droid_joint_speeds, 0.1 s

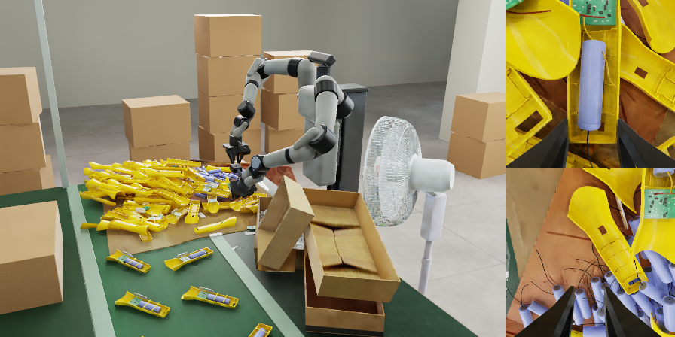R joints -78 61 -95 -125 8 44 -47, 317 -171 122, 1 0 -100, 99 13 1, 24. L joints -45 45 -77 -108 30 25 -19, 363 -7 34, 10 -61 -78, -99 -17 0, 38. Camera 923 1694 814, -33 -88 -34, -94 35 0

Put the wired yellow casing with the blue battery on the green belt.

[0.00, 0.00, 0.00, 0.00, 0.00, 0.00, 0.00, 0.73, -0.06, 0.11, -0.04, -0.21, 0.06, 0.10, 0.04, 0.70]
